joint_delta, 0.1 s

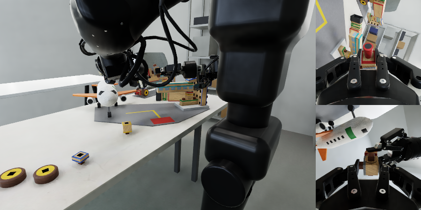R joints 20 -21 21 102 52 19 17, 356 10 210, 71 70 -5, -65 68 33, 43. L joints -31 34 -34 -84 20 -30 5, 382 48 205, 36 -90 -24, 35 -11 93, 31. Camera -131 587 296, 62 -73 -29, -77 -64 0

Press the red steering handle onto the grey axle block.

R498511499449508553434457 L494484504541477451499469
